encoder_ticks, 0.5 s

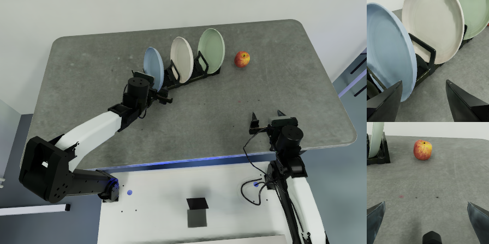R joints -1 2 1 -14 -2 -1, 237 -301 101, 96 1 -29, 2 -100 1, 94. L joints -32 75 43 5 -6 -2, 355 103 160, 79 -37 -49, -44 -90 -1, 49. Camera -157 38 831, 46 -2 -89, -7 -100 -1
2041,2072,2057,1894,2030,2037,94,1682,2907,2537,2100,1980,2025,49

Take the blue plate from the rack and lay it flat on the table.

2041,2072,2057,1894,2030,2037,94,1760,3011,2562,2188,2115,2051,38
